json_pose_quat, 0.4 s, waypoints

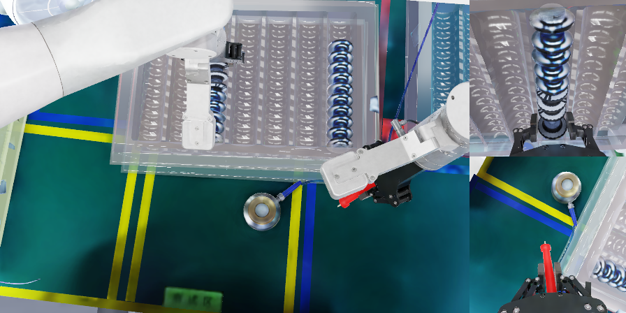R 306 -103 114, -22 36 -91, 85 52 0, 13. L 489 137 86, 22 2 -98, -7 100 0, 39. Camera 149 14 890, 23 9 -97, 12 -99 -6
{"right": {"position": [0.306, -0.103, 0.114], "rotation": [0.186, -0.478, -0.852, -0.104], "gripper": 0.013}, "left": {"position": [0.489, 0.137, 0.086], "rotation": [0.111, -0.036, 0.993, 0.004], "gripper": 0.039}}

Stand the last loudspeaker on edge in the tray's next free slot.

{"right": {"position": [0.306, -0.104, 0.113], "rotation": [0.187, -0.479, -0.851, -0.105], "gripper": 0.000}, "left": {"position": [0.496, 0.139, 0.082], "rotation": [0.113, -0.033, 0.993, 0.006], "gripper": 0.000}}
